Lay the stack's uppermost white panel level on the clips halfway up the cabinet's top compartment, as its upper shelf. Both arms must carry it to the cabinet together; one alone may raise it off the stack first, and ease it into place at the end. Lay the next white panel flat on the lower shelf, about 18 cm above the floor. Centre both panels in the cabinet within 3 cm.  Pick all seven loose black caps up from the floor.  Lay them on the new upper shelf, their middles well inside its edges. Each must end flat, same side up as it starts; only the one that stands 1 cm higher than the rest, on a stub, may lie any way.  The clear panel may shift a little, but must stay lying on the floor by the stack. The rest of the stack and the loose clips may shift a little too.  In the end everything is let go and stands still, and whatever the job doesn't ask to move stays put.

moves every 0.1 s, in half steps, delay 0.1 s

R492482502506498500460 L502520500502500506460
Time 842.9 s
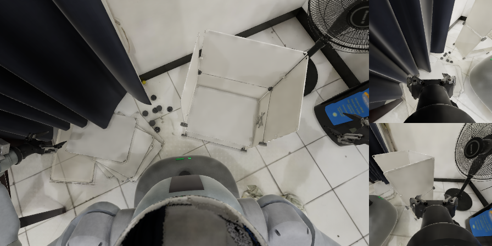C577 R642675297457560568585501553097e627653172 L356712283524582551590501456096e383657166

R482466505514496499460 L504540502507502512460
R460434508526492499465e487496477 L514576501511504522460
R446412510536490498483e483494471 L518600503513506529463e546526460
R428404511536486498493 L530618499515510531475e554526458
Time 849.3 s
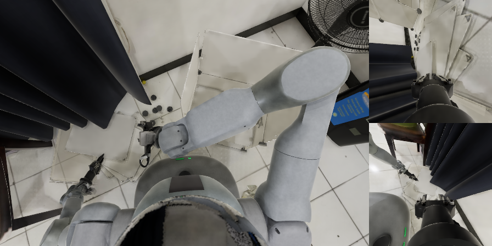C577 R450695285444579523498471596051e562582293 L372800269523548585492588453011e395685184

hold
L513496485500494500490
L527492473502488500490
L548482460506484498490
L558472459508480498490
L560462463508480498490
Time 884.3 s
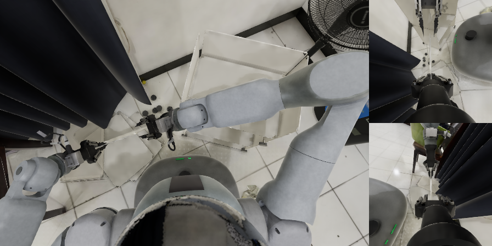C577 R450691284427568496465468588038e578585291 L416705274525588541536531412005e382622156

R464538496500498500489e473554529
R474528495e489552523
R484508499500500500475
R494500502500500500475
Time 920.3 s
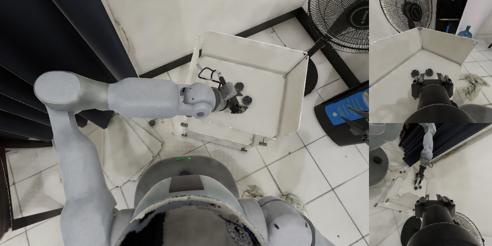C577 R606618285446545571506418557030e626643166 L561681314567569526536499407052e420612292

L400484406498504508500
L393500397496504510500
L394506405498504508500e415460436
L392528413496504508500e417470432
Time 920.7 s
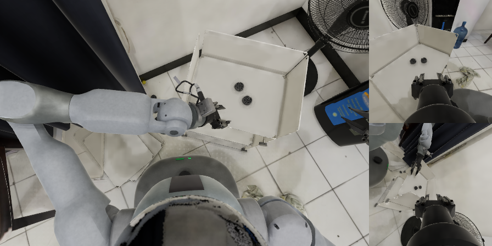C577 R606618285446545571506418557030e626643166 L540678297564573524535500406052e403604282

L388544423496502510500
L395572445496502510500
L404592462496502508500
L405608482494500508500e443532442
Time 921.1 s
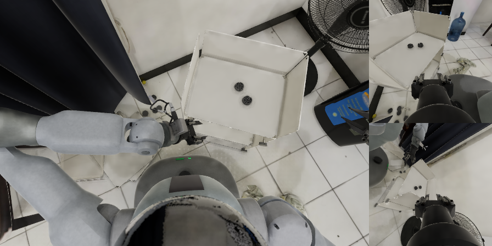C577 R606618285446545571506418557030e626643166 L518689285559577522533501406052e386604268

L410610494494500506500e451526444
L409606516496496504500
L405606528498494504500
L408606538498494502500
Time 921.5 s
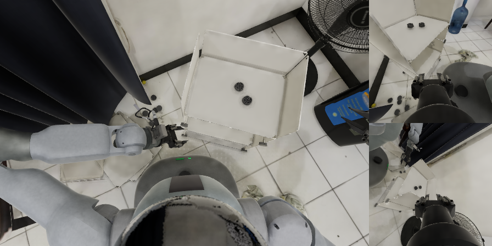C577 R606618285446545571506418557030e626643166 L500710286557579521533501406052e376612256

L410608542498492502500
L408610548498488502500
L410610544498488502500
L408610548500490504500e491548484
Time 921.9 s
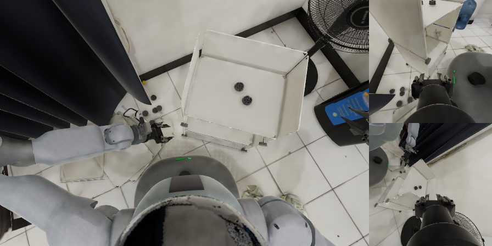C577 R606618285446545571506418557030e626643166 L483732294556579523538500407052e372618250

L408610546500490502500e493554488
L410608552500488502500
L408610552500488504500
L412610550500490502500
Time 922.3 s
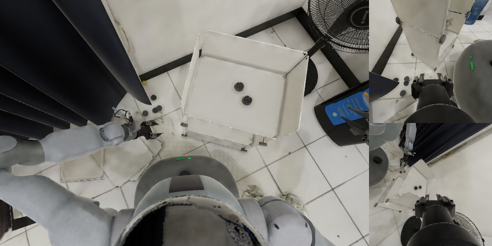C577 R606618285446545571506418557030e626643166 L466754302554580526544500410052e372628250

L410614548500490502500e515564513
L414618550500490504500e521576511
L420616554502490504500
L434612553502492504500
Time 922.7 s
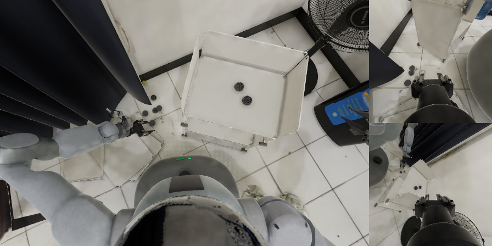C577 R606618285446545571506418557030e626643166 L450777310553580529549499413052e376641254

L440610549500492504500
L458592544502494502500e540580510
L470576537502494502500e536574500
L485554529
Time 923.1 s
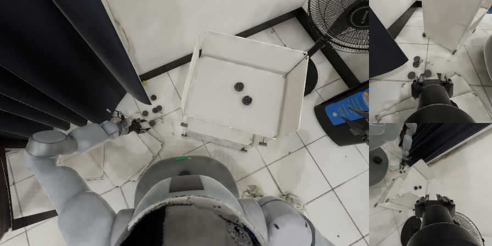C577 R606618285446545571506418557030e626643166 L442798318551580531552499415052e385655259

L499536522
L499516514
L496504508
L498498506
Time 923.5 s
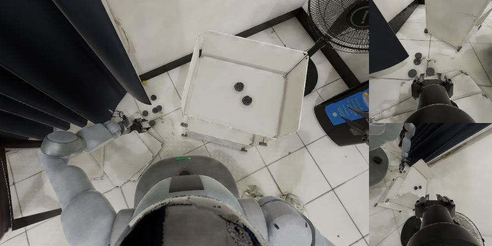C577 R606618285446545571506418557030e626643166 L441805321550580532553500415052e390662260

L500498506
L500498504
L500498504
L502498504
L502498504
L500498504
L500498504
L500498504
L502498504
L502498504
L500498504
hold
L510510510
L521522515
L525522515
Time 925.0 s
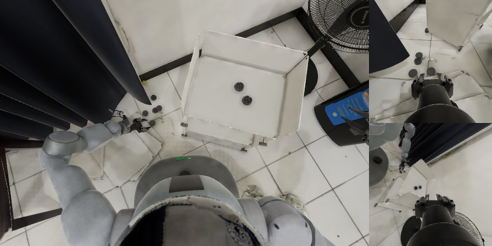C577 R606618285446545571506418557030e626643166 L442806322550580532554500416052e391664260

L515520515
L504512510500500502476
L500504506500500502476
L498500504502498500483
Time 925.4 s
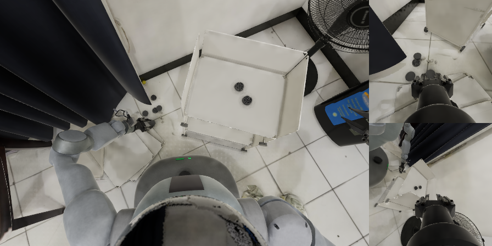C577 R606618285446545571506418557030e626643166 L446810323550581532553500415042e395667262

L498498504502500500491
L500500502500500500491
L498500502500500500491
hold
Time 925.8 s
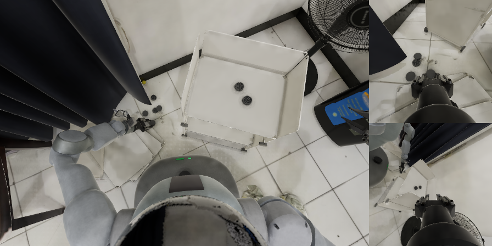C577 R606618285446545571506418557030e626643166 L446810323550580532553500415038e395667262

hold
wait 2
L498478500
L498458498
L477432487
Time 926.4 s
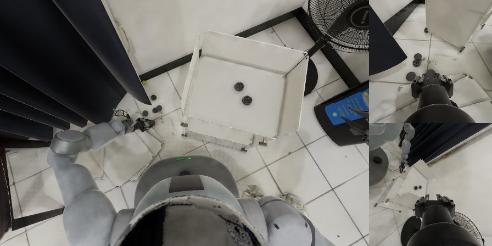C577 R606618285446545571506418557030e626643166 L445807324550580532554500416038e393664261

L467416467
L494398452498504500490
L540386444498508498490e429428437
L582380444500510496490e443442434
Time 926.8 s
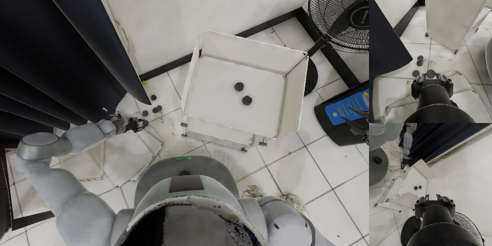C577 R606618285446545571506418557030e626643166 L440789317549582531552501415038e380650255

L586382452502508496490
L596382454502510494490
L592384456500510496490
L590386456500510498490
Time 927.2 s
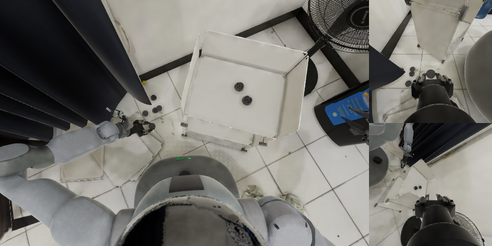C577 R606618285446545571506418557030e626643166 L455767307551581528548500412038e371639244

L592386458502512498490e482484461
L590388456502512496490e486492465
L590386456502510496490
L590388456502508498490
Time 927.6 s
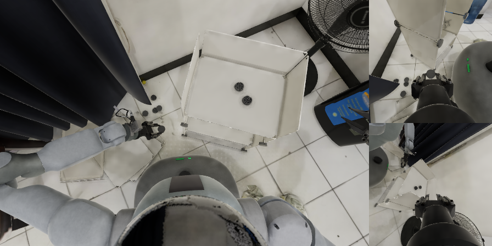C577 R606618285446545571506418557030e626643166 L472745299553581524541500409038e368635239

L592388458502510498490
L590390456502510498490
L590390458502510498490
L592392458502508498490
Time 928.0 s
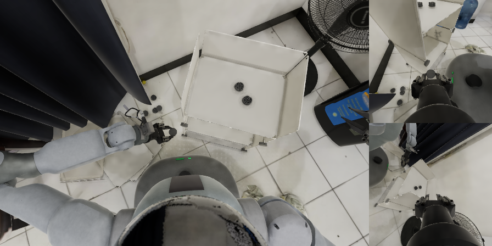C577 R606618285446545571506418557030e626643166 L489723290555581521537500407038e369632242

L592392462504506496490
L593392472504506496490
L587396482504504496490e556428598
L584396500506502496490
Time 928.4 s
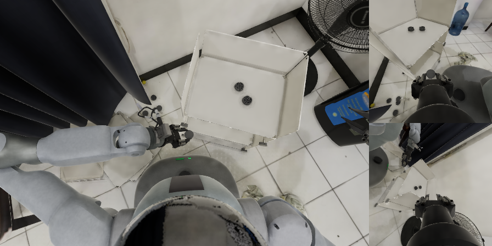C577 R606618285446545571506418557030e626643166 L508701284558579521535499406038e376625257

L583396510504500496490
L581412554504494496490
L574430593506486498490e579434569
L560456623504478502490e579436559
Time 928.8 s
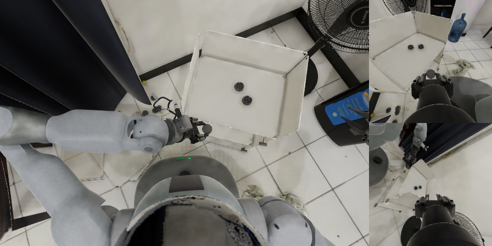C577 R606618285446545571506418557030e626643166 L525682289559577523537499407038e390614274

L546478634502478504490
L536496641498474504490
L532504643498474504490e574472539
L530514633498476504490e574474535
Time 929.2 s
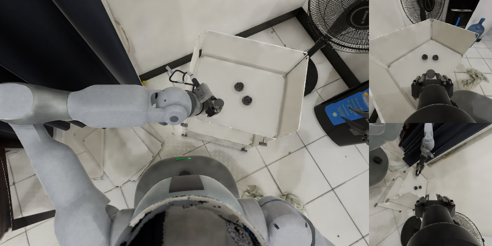C577 R606618285446545571506418557030e626643166 L536678315554578532552499414038e406606284

L524522625498476506490
L516532597500482504490
L511540574500486502490
L504542542498492502490e534482508
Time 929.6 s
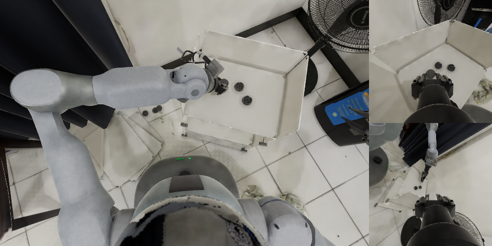C577 R606618285446545571506418557030e626643166 L542682337547580538563500422038e418604290

L501536520e528468503
L493518512502498504516
L494508504500498502516
L498500502500500500512
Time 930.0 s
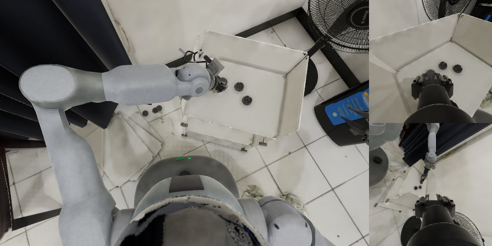C577 R606618285446545571506418557030e626643166 L542688341545580539565500424045e423602291

hold
hold
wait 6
L496482492
L493464484
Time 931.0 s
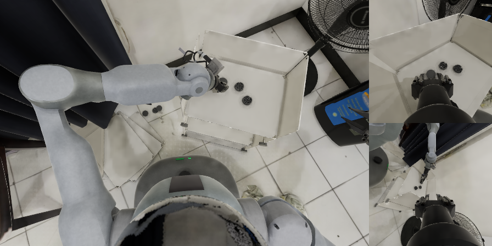C577 R606618285446545571506418557030e626643166 L542688341545580539565500424053e422601291

L482454447498498504500e485442477
L470456413496498506500e478430467
L457472386494500506500
L448490370492500508500
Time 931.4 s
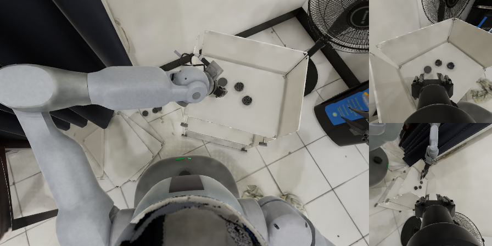C577 R606618285446545571506418557030e626643166 L536679329542582538567500426053e419591286

L448500362492500508500
L448504362492500508500
L438516369492500508500
L432522375492502510500
